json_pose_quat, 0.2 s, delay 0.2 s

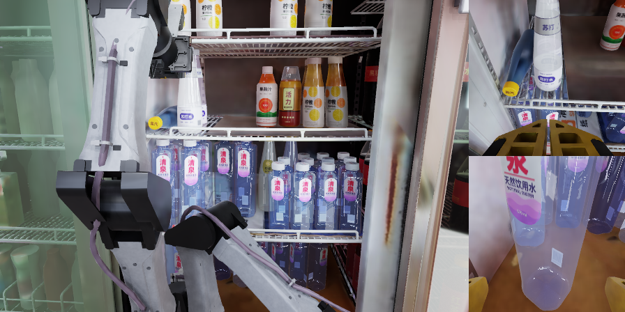R 327 172 87, 96 21 -20, 22 -98 4, 86. L 206 151 668, 94 4 -34, 4 -100 0, 0. Camera -432 -16 651, 97 7 -22, 8 -100 0
{"right": {"position": [0.327, 0.172, 0.087], "rotation": [0.055, -0.768, -0.097, -0.630], "gripper": 0.086}, "left": {"position": [0.206, 0.151, 0.668], "rotation": [0.011, -0.817, -0.015, -0.576], "gripper": 0.000}}

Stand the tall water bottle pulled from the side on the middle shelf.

{"right": {"position": [0.327, 0.177, 0.097], "rotation": [0.050, -0.761, -0.076, -0.642]}, "left": {"position": [0.206, 0.152, 0.668]}}
